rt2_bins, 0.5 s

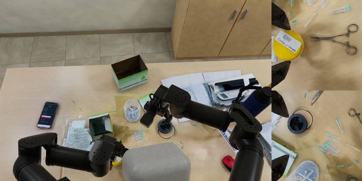R 452 -56 111, 4 -2 -100, 54 84 0, 92. L 255 158 43, -1 1 -100, -94 34 1, 78. Camera 2 36 1196, 49 2 -87, 2 -100 -1

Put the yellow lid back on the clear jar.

0 124 113 112 139 145 98 0 161 119 165 126 128 127 68
